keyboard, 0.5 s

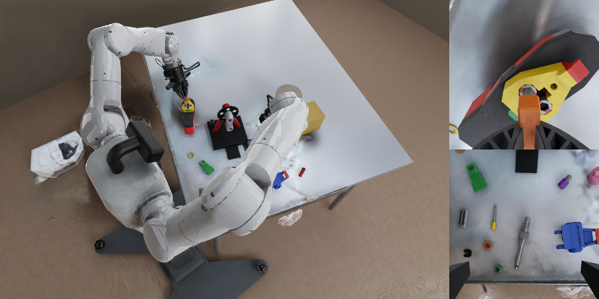R 127 865 498, -17 98 14, 95 12 30, 89. L -193 1075 919, 19 92 -33, 59 16 79, 14. Camera 1199, 0 86 51, 100 0 0

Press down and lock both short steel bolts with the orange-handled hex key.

L> e20 l4 x14
